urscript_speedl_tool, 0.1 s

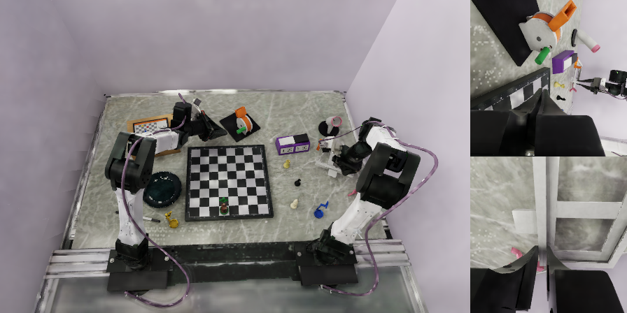R 438 896 485, -24 97 9, 38 0 93, 11. L -30 851 632, 74 42 52, 49 -87 2, 0. Camera 953, 2 86 52, 100 -2 0

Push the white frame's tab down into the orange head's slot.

speedl(in_tool([0.190, 0.070, -0.066, -0.23, 0.08, -0.40]), a=5) # right
rq_move(255) # right
speedl(in_tool([0.000, 0.000, 0.000, 0.00, 0.00, 0.00]), a=5) # left
rq_move(254) # left
